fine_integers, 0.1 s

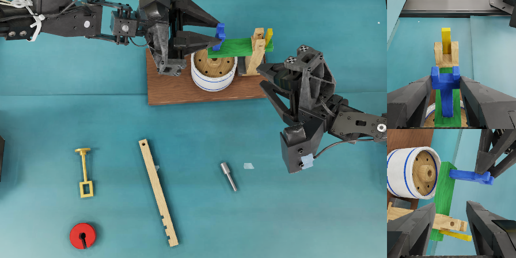R 112 -113 187, 54 70 -46, 46 21 86, 25. L 198 -32 181, 5 -95 -31, -100 -5 -1, 25. Camera -157 4 837, 27 0 -96, 0 -100 0
11219,-11284,18688,10864,22705,14901,2526,19837,-3177,18150,14810,-14152,10805,2520

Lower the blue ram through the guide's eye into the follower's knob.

11219,-11290,18680,10878,22685,14888,2620,19742,-2700,15076,15265,-14394,10437,0
